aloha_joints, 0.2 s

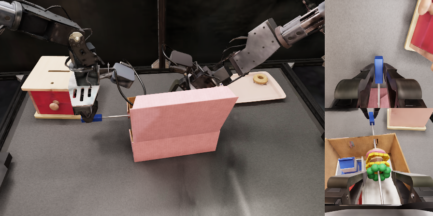R joints -27 18 30 109 17 -127, 173 7 59, 4 75 -66, 100 -5 0, 45. L joints 30 1 32 2 57 25, 158 198 69, 0 1 -100, 100 8 0, 14. Camera -314 55 530, 73 -6 -69, -8 -100 0
[0.515, 0.017, 0.558, 0.031, 0.996, 0.440, 0.22, -0.476, 0.316, 0.523, 1.897, 0.295, -2.222, 0.72]

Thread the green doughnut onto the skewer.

[0.515, 0.017, 0.558, 0.030, 0.996, 0.440, 0.00, -0.476, 0.316, 0.523, 1.899, 0.297, -2.223, 0.94]
